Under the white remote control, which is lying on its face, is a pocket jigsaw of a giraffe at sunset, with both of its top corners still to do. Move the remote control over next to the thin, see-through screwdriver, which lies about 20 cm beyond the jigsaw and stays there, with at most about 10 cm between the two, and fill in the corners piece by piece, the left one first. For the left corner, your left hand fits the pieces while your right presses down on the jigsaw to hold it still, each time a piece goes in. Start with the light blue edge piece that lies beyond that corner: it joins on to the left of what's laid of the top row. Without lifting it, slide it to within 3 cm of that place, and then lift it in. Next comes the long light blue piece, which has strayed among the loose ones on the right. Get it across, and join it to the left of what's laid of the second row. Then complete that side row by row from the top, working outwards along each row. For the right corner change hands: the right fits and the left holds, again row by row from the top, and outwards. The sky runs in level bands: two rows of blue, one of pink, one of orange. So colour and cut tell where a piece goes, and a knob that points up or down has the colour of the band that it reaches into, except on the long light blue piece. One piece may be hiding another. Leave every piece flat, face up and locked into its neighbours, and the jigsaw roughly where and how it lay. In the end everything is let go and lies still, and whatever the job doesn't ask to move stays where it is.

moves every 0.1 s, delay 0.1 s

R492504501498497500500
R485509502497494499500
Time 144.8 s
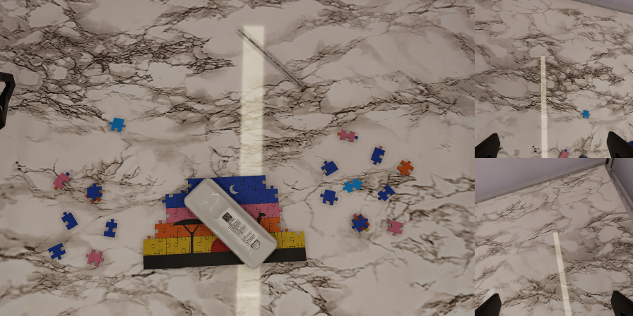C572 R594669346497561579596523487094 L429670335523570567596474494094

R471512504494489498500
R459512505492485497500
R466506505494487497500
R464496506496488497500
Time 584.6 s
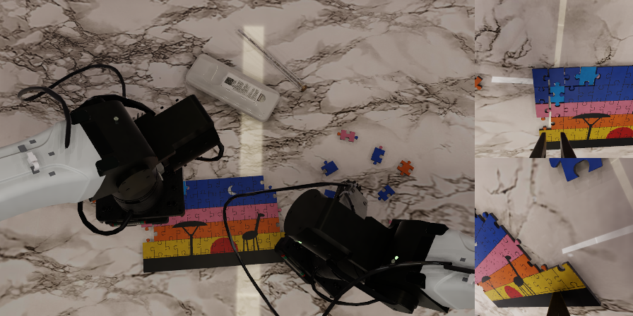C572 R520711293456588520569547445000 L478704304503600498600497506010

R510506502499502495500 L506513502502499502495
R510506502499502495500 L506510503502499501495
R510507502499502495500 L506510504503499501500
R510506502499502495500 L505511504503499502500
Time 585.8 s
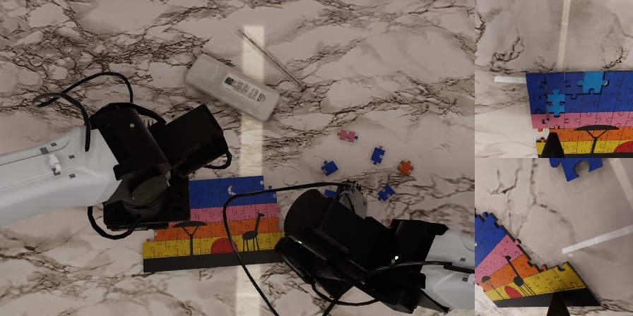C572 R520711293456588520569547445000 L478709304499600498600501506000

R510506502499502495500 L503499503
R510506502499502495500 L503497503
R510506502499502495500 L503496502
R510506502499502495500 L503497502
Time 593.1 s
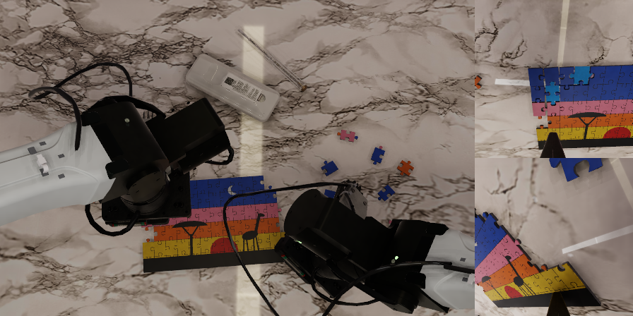C572 R520711293456588520569547445000 L479703304501600501600499506000

R510506502499502495500 L502517500
R510506502499502495500 L501515499
R510507502499502495500 L501517499
R510506502499502495500 L500519498498500503500
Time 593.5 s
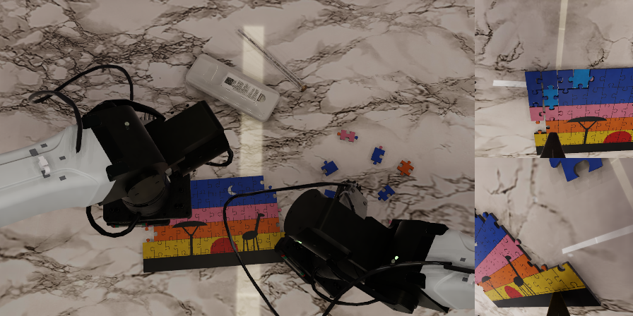C572 R520711293456588520569547445000 L479704305502600501600498506000

R510506502499502495500 L499518498498499503500
R510506502499502495500 L499517498498499503500
R510506502499502495500 L498516497498500503500
R510506502499502495500 L499515497498499503500
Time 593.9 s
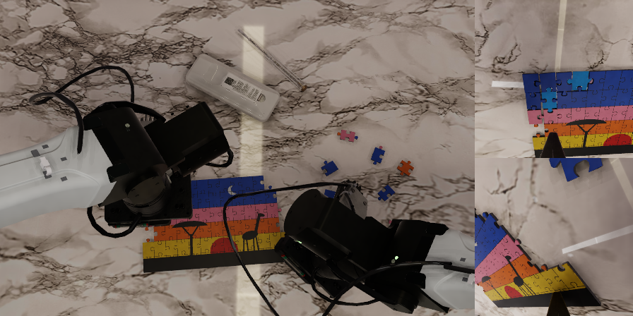C572 R520711293456588520569547445000 L480705305502600502600498506000

R510506502499502495500 L498515497498500504500
R510506502499502495500 L499513498498499504500
R510506502499502495500 L498512498498499503500
R510506502499502495500 L499507499
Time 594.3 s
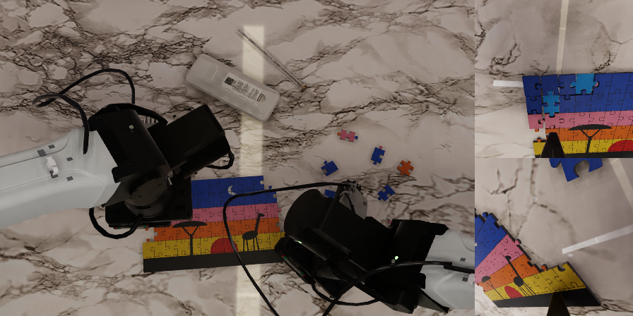C572 R520711293456588520569547445000 L479709304500600500600500506000

R510506502499502495500
R510506502499502495500
R510506502499502495500
R510506502499502495500
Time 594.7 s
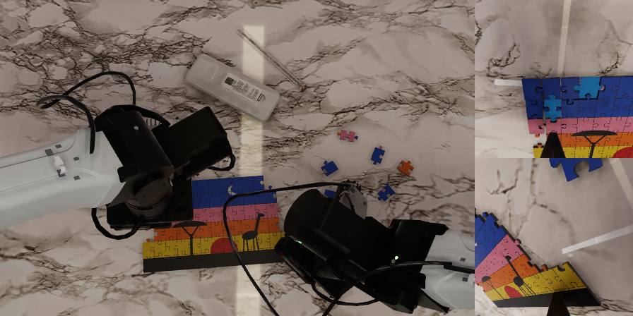C572 R520711293456588520569547445000 L479709304500600500600500506000

R510506502499502495500
R510506502499502495500 L500502500
R510506502499502495500 L500504499
R510506502499502495500 L500506499
R510506502499502495500 L500507499
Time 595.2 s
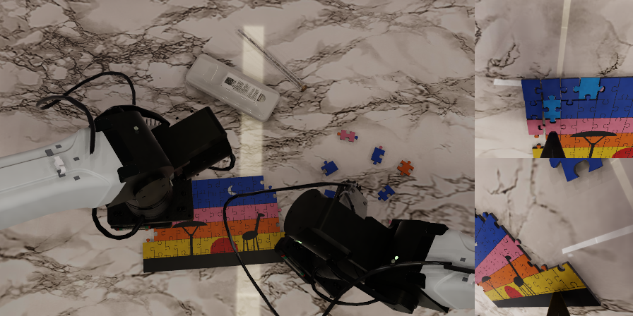C572 R520711293456588520569547445000 L479710304500600500600500507000

R510506502499502495500 L500507500
R510506502499502495500 L500507500
R510506502499502495500 L499507499
R510506502499502495500 L499506499
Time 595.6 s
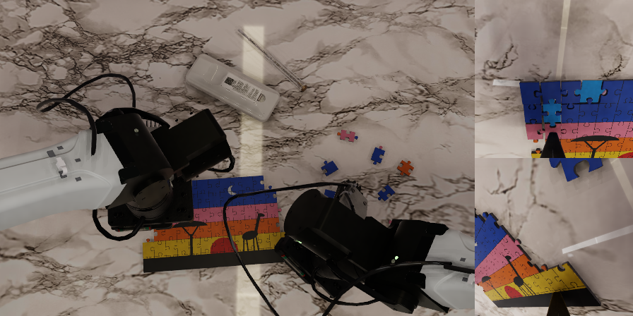C572 R520711293456588520569547445000 L479711304500600500600500507000

R510507502499502495500 L500504500
R510506502499502495500 L500503500
R510506502499502495500 L500503500
R510506502499502495500 L500502500
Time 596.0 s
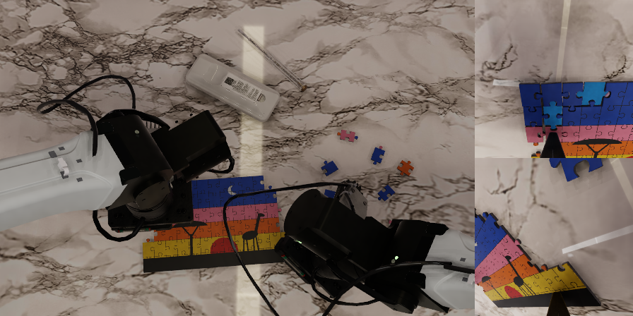C572 R520711293456588520569547445000 L479711304500600500600500507000

R510506502499502495500
R510506502499502495500
R510506502499502495500
R510506502499502495500
R510506502499502495500
R510507502499502495500
R510506502499502495500
R510506502499502495500
R510506502499502495500
R510506502499502495500
R510506502499502495500 L500500501
R510507502499502495500 L500497501
R510506502499502495500 L500494501
R510506502499502495500 L500493501
R510506502499502495500 L501493501
R510506502499502495500 L501482501
R510507502499502495500 L501472500
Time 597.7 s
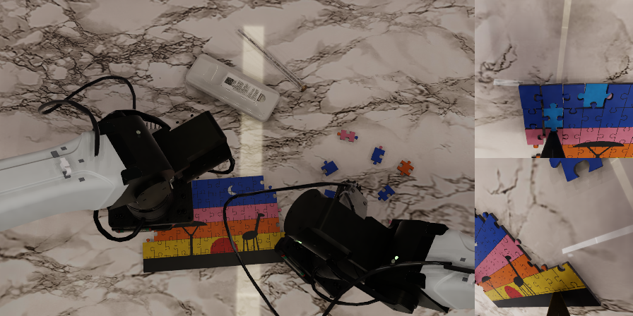C572 R520711293456588520569547445000 L479712304499600500600501507000

R510506502499502495500 L501463501
R510506502499502495500 L501457501
R510507502499502495500 L500461500
R510506502499502495500 L498465499
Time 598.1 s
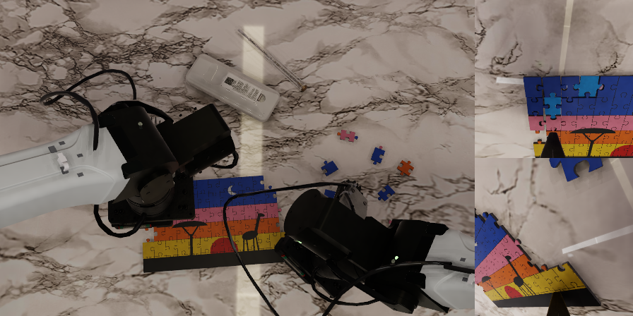C572 R520711293456588520569547445000 L479707304498600499600502507000

R510506502499502495500 L499475499
R510506502499502495500 L501483500
R510507502499502495500 L503487501502500497500
R510506502499502495500 L503490502502500497500
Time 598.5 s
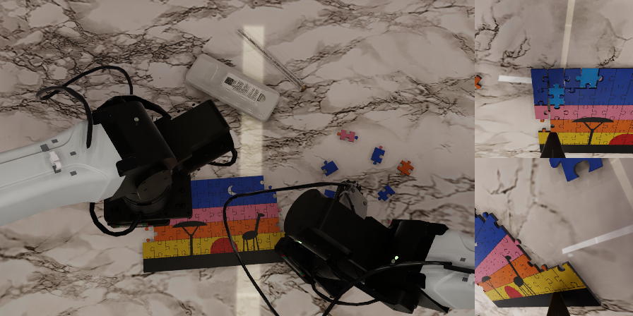C572 R520711293456588520569547445000 L478705304497600498600503507000

R510506502499502495500 L503493503502500497500
R510506502499502495500 L503496503502500497500
R510506502499502495500 L503496502502500497500
R510507502499502495500 L502495501
R510506502499502495500 L501495500
R510506502499502495500 L500495500
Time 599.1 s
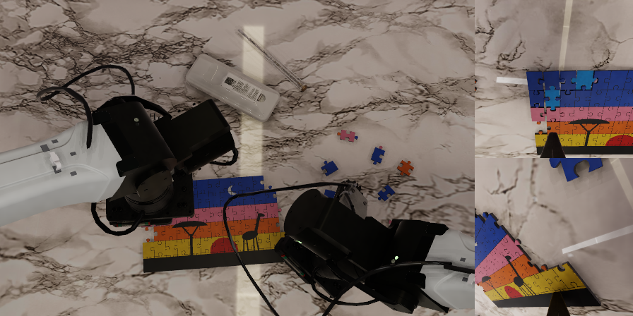C572 R520711293456588520569547445000 L479705304498600499600502507000

R510506502499502495500 L500495500
R510506502499502495500 L500495500
R510506502499502495500 L500494500
R510506502499502495500 L500494500
R510506502499502495500 L500494500
R510506502499502495500 L500495500
